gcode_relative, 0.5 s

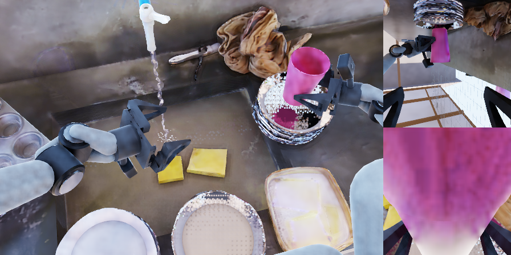R 454 -318 232, 55 81 -21, 83 -56 0, 69. L 362 26 325, 31 -89 -34, 94 33 0, 89. Camera 22 70 906, 49 -12 -86, -24 -97 0

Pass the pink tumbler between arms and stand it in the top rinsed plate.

T1 G91 G1 X1.1 Y-5.9 Z-9.7 A-0.1 B-0.1 C-1.3 S60.9
T2 G91 G1 X-0.9 Y0.6 Z-1.3 A0.2 B0.3 C0.1 S90.0
